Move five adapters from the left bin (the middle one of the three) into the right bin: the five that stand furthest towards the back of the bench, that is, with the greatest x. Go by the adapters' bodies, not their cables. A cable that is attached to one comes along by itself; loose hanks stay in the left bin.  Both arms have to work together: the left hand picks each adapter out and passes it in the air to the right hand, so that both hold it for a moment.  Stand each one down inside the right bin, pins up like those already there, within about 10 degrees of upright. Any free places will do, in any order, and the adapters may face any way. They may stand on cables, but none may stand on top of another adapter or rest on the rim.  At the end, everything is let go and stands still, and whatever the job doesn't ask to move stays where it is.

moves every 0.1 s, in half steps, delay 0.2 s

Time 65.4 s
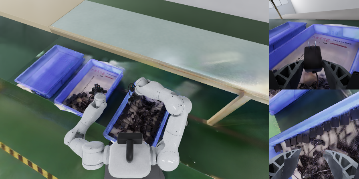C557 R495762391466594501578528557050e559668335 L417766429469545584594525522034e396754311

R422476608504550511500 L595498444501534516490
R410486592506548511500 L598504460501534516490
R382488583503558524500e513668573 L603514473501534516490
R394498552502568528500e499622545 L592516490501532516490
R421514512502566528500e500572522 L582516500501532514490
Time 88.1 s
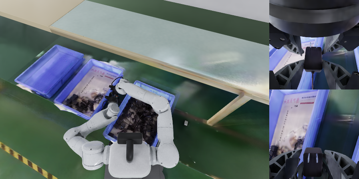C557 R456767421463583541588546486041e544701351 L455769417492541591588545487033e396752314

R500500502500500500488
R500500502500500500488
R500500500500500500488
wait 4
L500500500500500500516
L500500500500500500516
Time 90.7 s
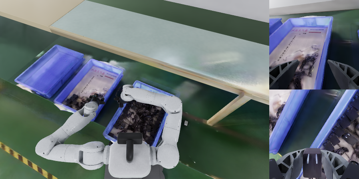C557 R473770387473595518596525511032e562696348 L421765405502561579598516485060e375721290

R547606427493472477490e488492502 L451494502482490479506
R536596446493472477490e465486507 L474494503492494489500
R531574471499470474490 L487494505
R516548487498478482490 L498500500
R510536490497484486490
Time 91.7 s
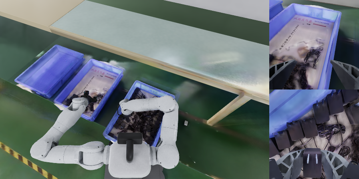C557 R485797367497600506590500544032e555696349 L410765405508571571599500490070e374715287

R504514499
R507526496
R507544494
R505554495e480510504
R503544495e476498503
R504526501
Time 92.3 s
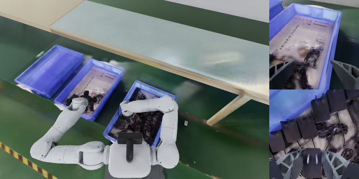C557 R486803367497600507590500544032e555699350 L409765405507571570599500490070e374715287

R501514504
R500510500
R500506500498500500514e487488498
R498504500498500500511e489486498
R501498506502498500507
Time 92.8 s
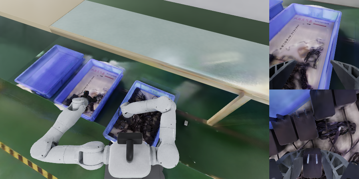C557 R487809366497600506590500544033e551699350 L409765405507571570599500490070e374715287

hold
hold
hold
R502482500
R500464500
R499432504502500500505
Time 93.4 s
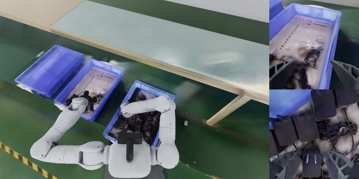C557 R487809366497600506589500545042e550697350 L409765405507571570599500490070e374715287

R498410502502500500505
R509384502502486502517
R520368498502470502515
R526388499504466501522
R524416497503466504516
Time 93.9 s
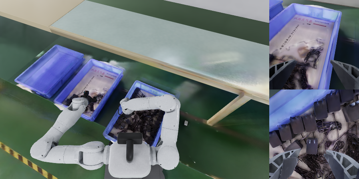C557 R489788365497600504586500551056e555686346 L409765405507571570599500490070e374715287

R513460495500482502508
R502486502
hold
hold
hold
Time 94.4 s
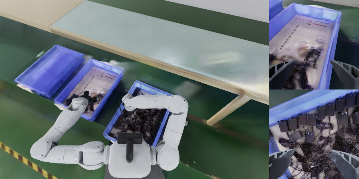C557 R492774364495600505575500566075e563678341 L409765405507571570599500490070e374715287

hold
hold
hold
hold
hold
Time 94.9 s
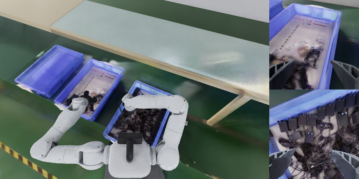C557 R492774364495600505575500566075e563678340 L409765405507571570599500490070e374715287

hold
hold
hold
hold
hold
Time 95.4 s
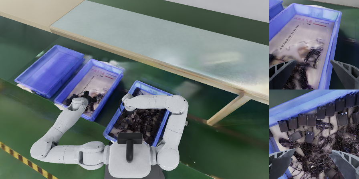C557 R492774364495600505575500566075e563678340 L409765405507571570599500490070e374715287

done
